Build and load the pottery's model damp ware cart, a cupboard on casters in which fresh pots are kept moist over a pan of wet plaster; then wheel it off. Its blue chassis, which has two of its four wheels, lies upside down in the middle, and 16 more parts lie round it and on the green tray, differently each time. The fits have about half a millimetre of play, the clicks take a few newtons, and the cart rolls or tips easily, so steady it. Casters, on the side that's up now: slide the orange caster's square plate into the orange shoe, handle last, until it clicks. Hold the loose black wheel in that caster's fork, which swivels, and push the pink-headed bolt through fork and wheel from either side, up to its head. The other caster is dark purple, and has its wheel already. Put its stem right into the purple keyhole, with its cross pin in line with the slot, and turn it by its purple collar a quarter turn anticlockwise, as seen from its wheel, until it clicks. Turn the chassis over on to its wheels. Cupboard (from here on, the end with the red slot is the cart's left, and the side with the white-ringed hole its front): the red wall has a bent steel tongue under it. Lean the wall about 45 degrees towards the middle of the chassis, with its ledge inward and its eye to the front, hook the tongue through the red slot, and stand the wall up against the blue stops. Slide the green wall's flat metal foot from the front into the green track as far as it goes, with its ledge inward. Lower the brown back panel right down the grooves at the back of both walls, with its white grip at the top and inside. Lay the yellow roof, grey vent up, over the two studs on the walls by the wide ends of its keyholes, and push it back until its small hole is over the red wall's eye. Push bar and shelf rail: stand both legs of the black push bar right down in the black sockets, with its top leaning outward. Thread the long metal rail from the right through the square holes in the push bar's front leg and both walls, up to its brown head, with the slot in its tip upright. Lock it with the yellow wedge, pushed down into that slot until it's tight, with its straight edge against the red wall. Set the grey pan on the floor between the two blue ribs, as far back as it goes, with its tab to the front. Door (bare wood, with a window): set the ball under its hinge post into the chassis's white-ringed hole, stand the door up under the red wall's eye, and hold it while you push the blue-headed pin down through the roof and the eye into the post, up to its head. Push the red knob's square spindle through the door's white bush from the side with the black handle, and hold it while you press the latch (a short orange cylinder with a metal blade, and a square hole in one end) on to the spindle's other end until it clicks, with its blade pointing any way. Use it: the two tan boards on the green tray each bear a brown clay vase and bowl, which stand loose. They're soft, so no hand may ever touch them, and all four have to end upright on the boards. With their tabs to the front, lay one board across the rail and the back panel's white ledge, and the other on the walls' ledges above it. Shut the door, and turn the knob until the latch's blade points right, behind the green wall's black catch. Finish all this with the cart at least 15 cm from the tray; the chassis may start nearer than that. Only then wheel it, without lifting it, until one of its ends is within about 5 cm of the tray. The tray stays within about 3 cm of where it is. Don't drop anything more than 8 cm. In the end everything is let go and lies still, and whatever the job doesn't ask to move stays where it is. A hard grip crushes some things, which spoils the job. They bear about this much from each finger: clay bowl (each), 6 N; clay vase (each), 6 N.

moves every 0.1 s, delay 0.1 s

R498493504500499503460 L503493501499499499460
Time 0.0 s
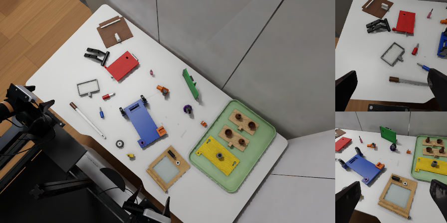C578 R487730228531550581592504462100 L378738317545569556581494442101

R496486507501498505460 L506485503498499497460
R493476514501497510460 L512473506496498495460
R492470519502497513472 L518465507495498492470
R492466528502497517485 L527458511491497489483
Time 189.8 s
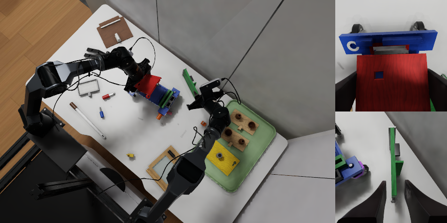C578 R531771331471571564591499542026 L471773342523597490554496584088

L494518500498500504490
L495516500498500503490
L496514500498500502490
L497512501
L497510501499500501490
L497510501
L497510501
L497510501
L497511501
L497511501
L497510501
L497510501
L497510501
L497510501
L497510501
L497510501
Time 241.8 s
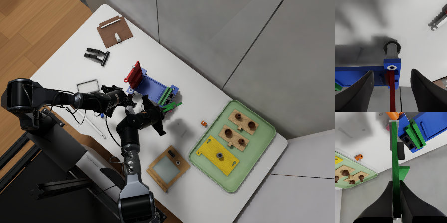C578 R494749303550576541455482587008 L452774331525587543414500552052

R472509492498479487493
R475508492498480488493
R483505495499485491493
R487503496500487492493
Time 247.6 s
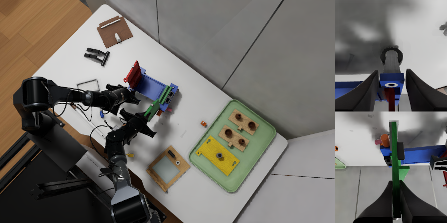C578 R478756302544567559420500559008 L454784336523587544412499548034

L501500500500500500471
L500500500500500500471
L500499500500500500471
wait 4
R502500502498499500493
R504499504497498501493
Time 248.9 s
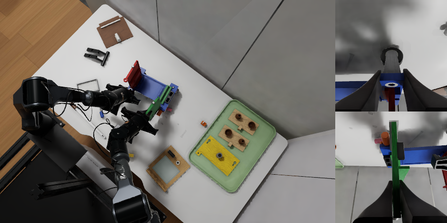C578 R480755304542570558418501557008 L454784336524587544412499548030

R503502502
R502503502
R502502502 L500500499
R502502502 L500500498
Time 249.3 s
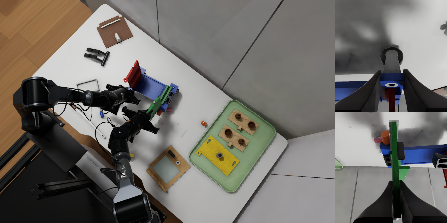C578 R480755304541570558418501557008 L454784336524587544412499548030

R502502502 L500501498500501501490
R502502502 L500501498
R500501502 L501500497
R498501502500500501493 L501500497
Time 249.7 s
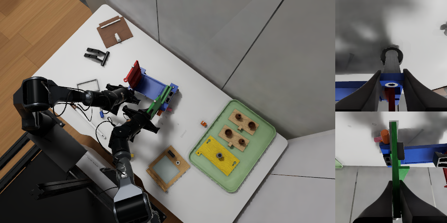C578 R481755305541570558418501557008 L454784336523587544412499548030

R496501502 L502500496501502500490
R495500502501499501493 L503499496
R494500503 L503499495
R493499503501499502493 L504499494500503500490
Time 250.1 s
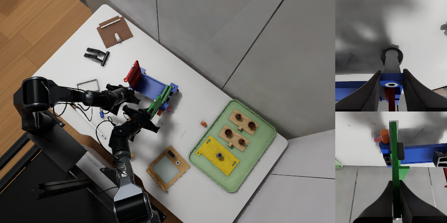C578 R481755306541570558418501557008 L454784336523587544412500548030

R493499504 L505498494500504499490
R492498505501498502493 L505498493500504499490
R495498504501497502493 L504499494500503500490
R498499504501496502493 L503499496
R499499504501496502493 L502499496
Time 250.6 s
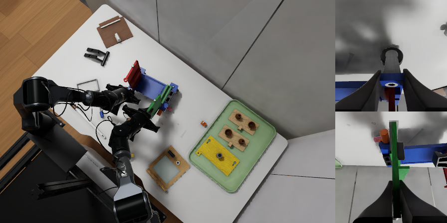C578 R481755306541570558417502556008 L454784336523587544412499547030

R500499503501495502493 L501500496501503501490
R502499502501494501493 L501500496501503501490
R502499501501495501493 L501500495501504501490
R504500503501496500493 L501501495501504501490
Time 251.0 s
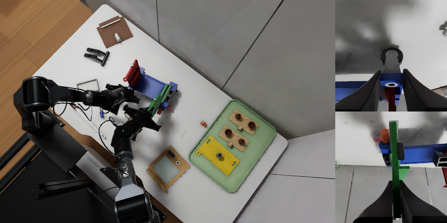C578 R482755307538570560415501553008 L454784337522587544411499546030

R505500504500496500493 L501501496501504501490
R507500504500496500493 L501501496501504501490
R509500505500496499493 L501501496501505501490
R507501502 L502500496501505501490
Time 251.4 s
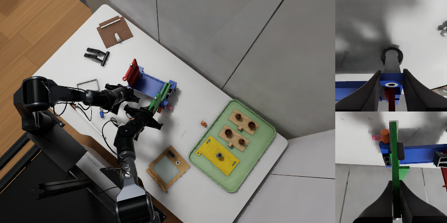C578 R482755308535570562413500549008 L453784338521587545410500543030

R505502499 L503500496501505501490
R505502498 L503500495501506501490
R505502498 L503500495501506501490
R505502498 L503500494501506501490
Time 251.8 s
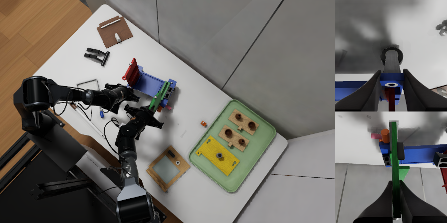C578 R482755309533570563412500547008 L453784338521587545409500542030

R505502498 L503500494501506501490
R505502498 L503500494501506501490
R505502498 L503500494501506501490
R505502498 L503500494501506501490
R505502498 L503500495500506501490
R505502498 L503500495500505501490
R505502498 L503500495500505501490
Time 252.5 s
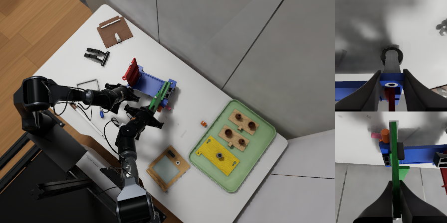C578 R482755309533570563412500547008 L453784338521587545409500542030

R505502498 L503500495500505501490
R505502498 L503500495500505501490
R502501497499504500493 L503500495500505501490
R499501496498506501493 L503500495500505501490
R497501497499506501493 L503500495500505501490
R495501498499506501493 L502500496500504501490
R493501498499506501493 L500500496
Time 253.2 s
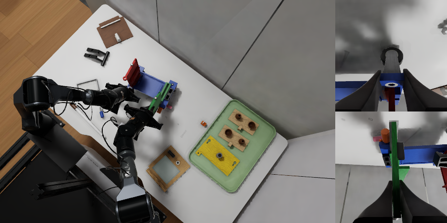C578 R482755308536571561414500550008 L454784338522587545411499545030

R493501499499506501493 L499500497
R495502499500505501493 L499500498
R496503500500503501493 L499500498
R497504500 L498500499
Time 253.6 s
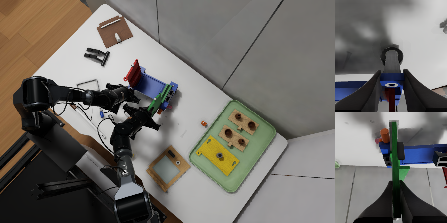C578 R481755307539571558417501555008 L454784337523587544412499547030

R498504501 L498501499
R498504501 L498501499
R497504501 L498500499
R497504501 L498500499
R497504501 L498501499
R498504501 L498501499
R498504501 L498500499
R497504501 L498500499
R497504501 L498500499
R497504501 L498501499
R498504501 L498501499
R498503501500501501493
R497503500500502501493
R497503500501503502493
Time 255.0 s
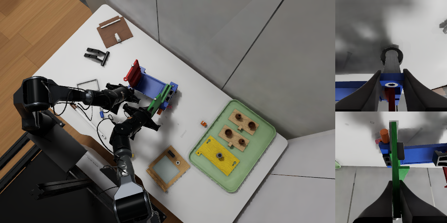C578 R481755307540571558417501556008 L454784337523587544412499547030

R497502500501504502493
R496501501501503502493 L500500498
R495500502 L501499497500500500490
R494499503 L502499497
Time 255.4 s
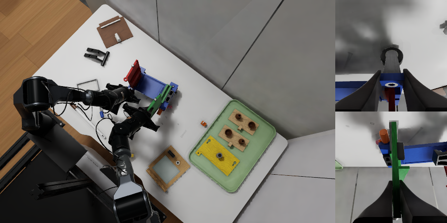C578 R481755307541571557419500559008 L454784337523587544412499547030

R494499504501499501493 L503498498500502499490
R493498505 L504498497
R492497506502498502493 L505498497
R490496507503498502493 L506497497
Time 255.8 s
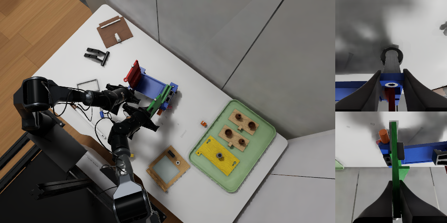C578 R481755307542571556420500560008 L454784336523587544412499547030

R489496508503497502493 L507497496500503499490
R490496508503497502493 L507497496500503499490
R491496508503496502493 L507497497501503499490
R491496508503496502493 L507497497501504499490
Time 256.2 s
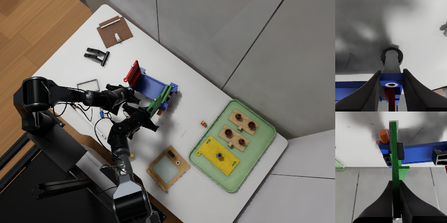C578 R481755307542571556420501560008 L454784336523587544412499547030

R491496509503495502493 L507497497500503499490
R492496508503495502493 L507497497500504499490
R491496508503496502493 L507497497501504499490
R490496509503496503493 L507497497501504499490
R490496508503496503493 L507497497500504499490
R490496508503496503493 L507497497501504499490
R490496509504496503493 L507497497501504499490
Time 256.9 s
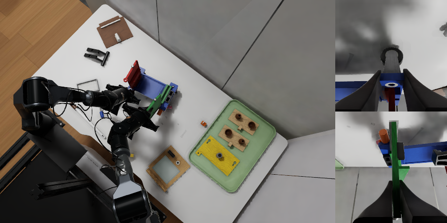C578 R481755307542571556420501559008 L454784336523587544412499547030

R490496509504496503493 L507497497501504499490
R490496508503496503493 L507496497501504499490
R491496504503496503493 L504498498500502499490
R491496500503497503493 L502499499500501500490
R492497498503497503493 L500499500500500500490
R493497498503497502493
R493497497502498502493
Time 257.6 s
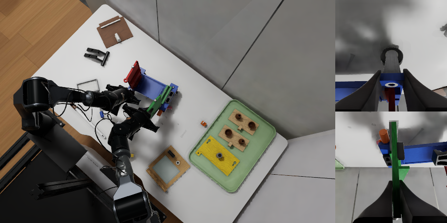C578 R481755306542571556419500559008 L454784336523587544412499548030

R493498496 L500499502
R493498494501498501493 L500499502
R493499493 L499500503
R493499495 L499500504
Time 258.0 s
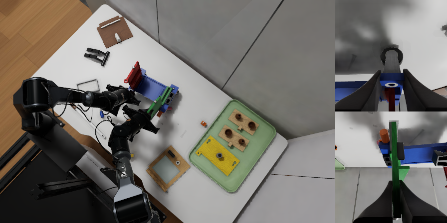C578 R481755304541571557419500559008 L455784335523587543413499549030

R493499497 L498500504500497500490
R493498498 L498500505500496500490
R493498498 L498500505500496500490
R494499499 L498500505500496499490
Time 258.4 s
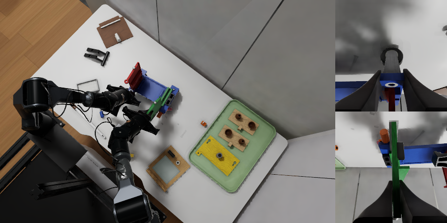C578 R481755304542571557419501558008 L455784334524587543413499550030

R494498500 L498500506500496499490
R494498500 L498500506500496499490
R494498500 L498500506500496499490
R494498500 L498500506500496499490
R494498500 L498500506500496499490
R494498500 L498500506500496500490
R496499500 L498500506500496500490
R498498501 L498500507500496499490
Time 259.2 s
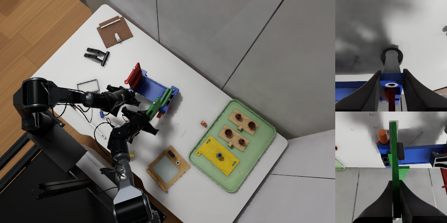C578 R480755303541571557418500558008 L455784334524587543414499551030

R499499501 L498500507500496499490
L498500507500496499490
L497500507500495500490
L497500507500495500490
L498499507500496499490
L498500507500496499490
L498500507500496499490
L498499507500496499490
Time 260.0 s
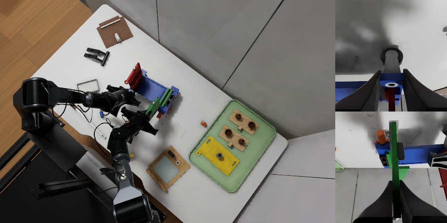C578 R479755303540571558418499557008 L455784334524587543414499551030

L497500507500495500490
L497500507500495500490
L497499507500496499490
L498499507500496499490
R502499498 L498500507500496499490
R503499497499502500493 L497500507500496500490
R504500496 L497500507500495499490
R505500495 L497499508500495499490
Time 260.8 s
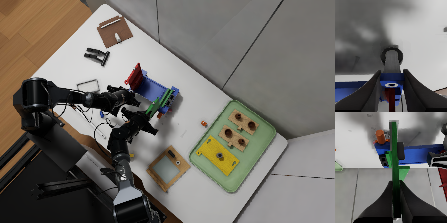C578 R479755303539571558418499557008 L455784334524587543414499551030

R505500496 L498499508500495499490
R505500497 L497499508500495499490
R505500498 L497499509500495499490
R504500498 L497499509500494499490
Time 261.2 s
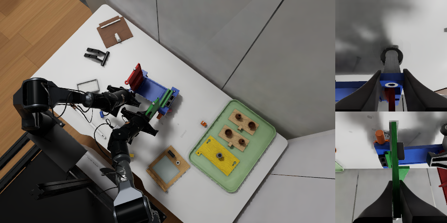C578 R479755303539572558418498557008 L455784333525587542414499552030

R504500498 L497499509500494499490
R505500498 L497499509500494499490
R505500498 L497499509500494499490
R505500498 L497499509500494499490
R504500498 L497499508500495499490
R505500498 L497499507500495499490
R504500498 L498499506500496500490
R503500498 L498499506500496500490
R503500499 L498499506500496500490
R503500499 L498499506500496499490
R503500499 L498499506500496499490
R503500499 L498499507500496500490
R503500499 L498499506500496500490
R502500499 L498499506500496500490
R502500499 L498499506501496499490
R502500499 L498499506501496499490
R502500499 L498499506500496500490
R502500499 L498499506500496500490
R502500499 L498499506500496500490
R502500499 L498499506500496499490
R502500499 L498499506500496499490
R501499499 L498499506500496500490
R500497499 L498499506500496500490
R500497499 L498499506500496500490
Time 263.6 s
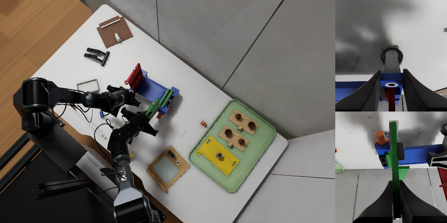C578 R479755302539572558418498558008 L455784334525587542414499551030

R501497499500501499493 L498499506500496500490
R502498499 L498499506500496499490
R504498498500502499493 L498499506500496499490
R504498498 L498499506500496500490
R503498499 L498499506500496500490
R503498499 L498499506500496500490
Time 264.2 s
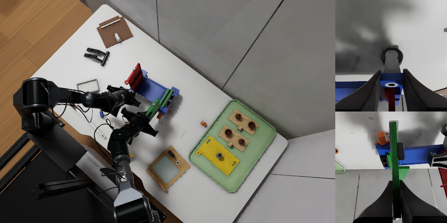C578 R479755302540572557419498558008 L455784334525587542414499551030

R503498499 L498499506500496499490
R502498500 L498499506500496499490
R501498500 L498499506500496500490
R501498501 L498499506500496500490
R501498501 L498499506500496500490
R501498500 L498499506500496499490
R501498500 L498499506500496499490
R501498501 L498499506500496500490
R501498501 L498499506500496500490
R501498500 L498499506500496500490
R501498500 L498499506500496499490
R501498501 L498499506501496500490
R501498501 L498499506500496500490
R501498501 L498499506500496500490
R501498500 L498499506500496500490
R501498501 L498499506500496499490
R501498501 L498499506501496500490
R501498501 L498499506500496500490
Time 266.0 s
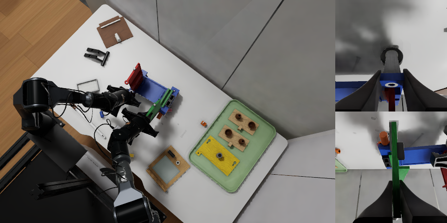C578 R480755301541572556420499559008 L455784334525587542414499551030

R500498501 L498499506500496500490
R500498501 L498499506500496500490
R500498501 L498499506500496499490
R500498501 L498499506500496499490
R501499501 L498499506500496500490
R501499502 L498499506500496500490
R502500502 L498499506500496500490
R502501503501498500493 L498499506500496499490
R503501503 L498499506500496500490
R502501504 L498499506500496500490
R501500503 L498499506500496500490
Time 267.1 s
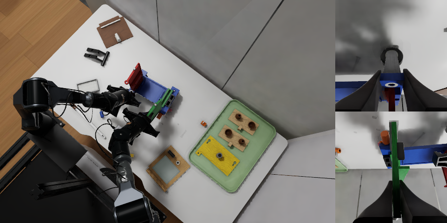C578 R481755302541572556420499559008 L455784334525587542414499551030

R500500503 L498499506501496499490
R500500503 L498499506501496499490
R499500503 L498499505500496500490
R499500502 L498499505500496500490
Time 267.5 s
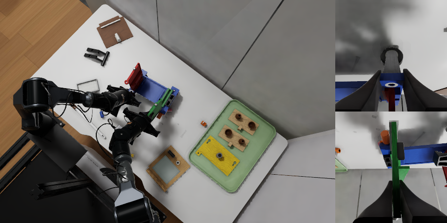C578 R481755302541572556420499559008 L455784334525587542414499551030

R499500502 L498499506500496500490
R499500502 L498499506500496500490
R499500502 L498499505500496500490
R499500502 L498499505500496500490
R499500502 L498499505500496500490
R499501502 L498499506500496500490
L498499506501497500490
L499499505
L499499505500497500490
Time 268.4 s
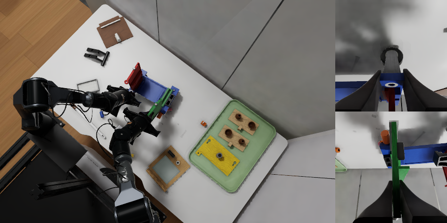C578 R481755302540572557419499559008 L455784334524587542414499550030

L499499505
L499499505
L499499505
L499499505
L499499504
L499499503
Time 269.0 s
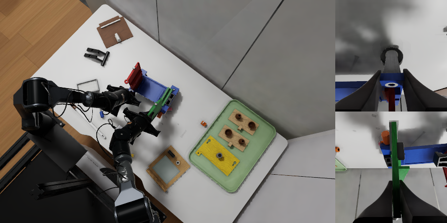C578 R481755302540572557419499559008 L455784334524587543413499550030

L499499503
L499499503
L499499503
L499499503
L499499503
L499500503
L499500502
hold
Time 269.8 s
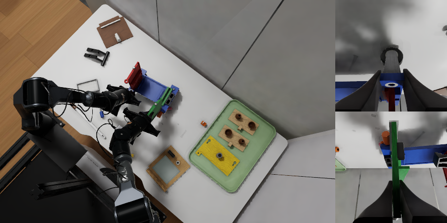C578 R481755302540572557419499558008 L455784335523587543413499549030

hold
hold
hold
hold
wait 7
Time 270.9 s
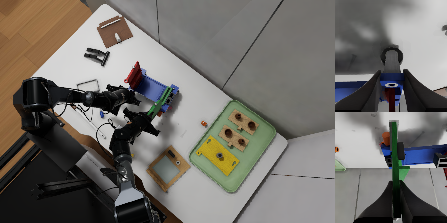C578 R481755302540572557419499558008 L455784335523587543413499549030

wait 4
R500499501
R499499502500499500493
R499499503
R498499504500498500493
R499500505
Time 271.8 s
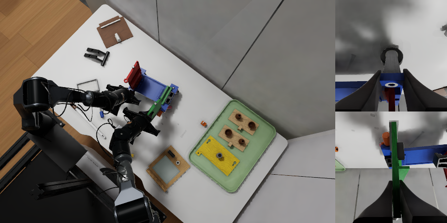C578 R481755303540572557418499558008 L455784335523587543412499548030

R500500505
R501499504 L502500498
R501499503 L501500499
hold
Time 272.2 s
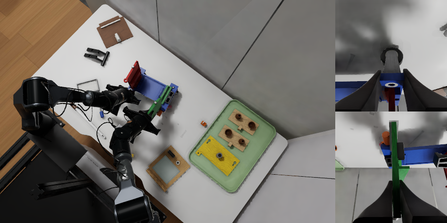C578 R481755304540571557418500557008 L454784336523587543412499547030

hold
hold
hold
hold
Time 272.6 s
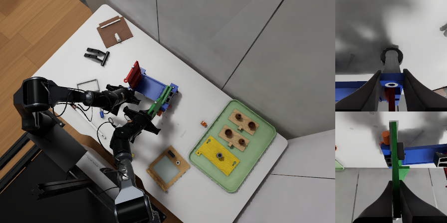C578 R481755304540572557418500557008 L454784336523587543412499547030

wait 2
R498500501
R498499502
R497499502
R497499502
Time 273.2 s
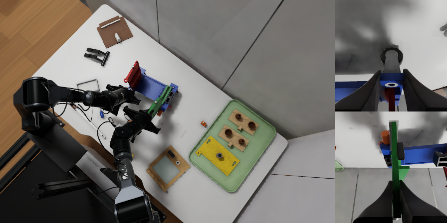C578 R481755304539572558418499557008 L454784336523587543412499547030

R498499501
hold
hold
hold
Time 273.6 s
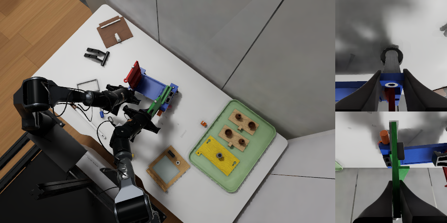C578 R481755305539572558418499557008 L454784336523587543412499547030

R499499501
R499499501
R498499502
R498499502
R498499501
hold
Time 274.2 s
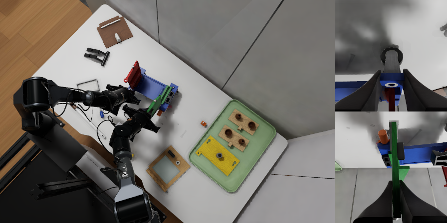C578 R481755306539572558418499557008 L454784336523587543412499548030

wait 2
R500500500
R501500501
R502500502
R502500503
R503500503
R504500503
R503500502
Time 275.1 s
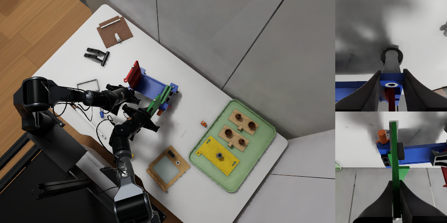C578 R480755306539572558418499557008 L454784336522587543412499547030

R502500502
R503500502
R503500502
R503500501
R503500501
R503500501
R503500501
R503500501
R503500501
R503500501
R502500501
R502500501
R502500500
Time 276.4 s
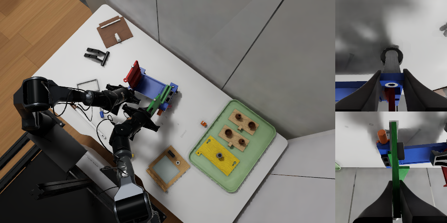C578 R480755307539572558418499557008 L454784336522587543412499547030

R502500500
R502500500
R502500500
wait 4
R503500499500497500493
R505500498500494500493
R506500497500491500493
R506500496500490499493
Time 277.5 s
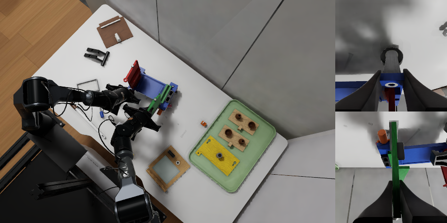C578 R481755307536572559416498554008 L454784336522587544411499546030

R506500496500490499493
R506500496500490499493
R506500496500490499493
R505500496500490499493
